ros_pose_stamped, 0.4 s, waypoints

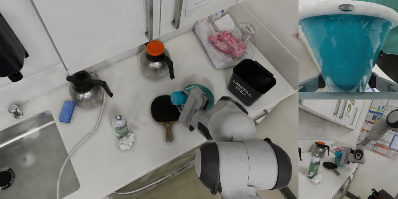R 628 56 152, 79 59 -15, -34 23 -91, 72. Camera 84 206 1212, 46 0 -89, -2 -100 -1
pose: {position: {x: 0.6283, y: 0.0557, z: 0.1515}, orientation: {x: -0.595, y: 0.468, z: -0.170, w: 0.631}}
gripper: {position: 0.0722}

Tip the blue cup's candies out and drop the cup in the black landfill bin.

pose: {position: {x: 0.6451, y: 0.0347, z: 0.1478}, orientation: {x: -0.505, y: 0.549, z: -0.064, w: 0.663}}
gripper: {position: 0.0720}
